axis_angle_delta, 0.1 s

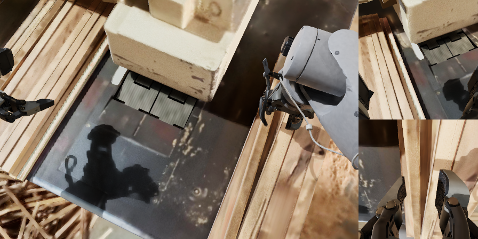R 515 -20 127, 9 1 -100, 7 -100 0, 38. L 355 444 207, 89 -38 -26, -39 -92 -1, 121. Camera 207 72 764, 31 14 -94, 41 -91 0

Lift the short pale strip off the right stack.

right position: -0.1 0.5 -0.4; rotation: -0.70 -0.68 -0.21 0.3; gripper: 3.7
